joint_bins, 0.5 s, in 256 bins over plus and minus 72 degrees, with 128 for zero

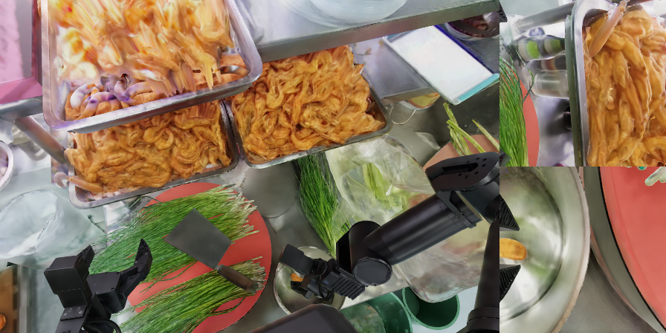R joints 100 -131 -36 -119 -86 12 -35, 220 -174 48, 18 19 -96, 72 -69 0, 30. L joints 24 21 18 -159 53 71 23, 378 218 338, 81 -15 -57, -17 -99 2, 103. Camera 145 -2 1029, 42 -13 -90, -29 -96 0

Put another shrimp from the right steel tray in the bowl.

86 162 138 90 124 156 128 89 128 128 128 128 128 128 128 255
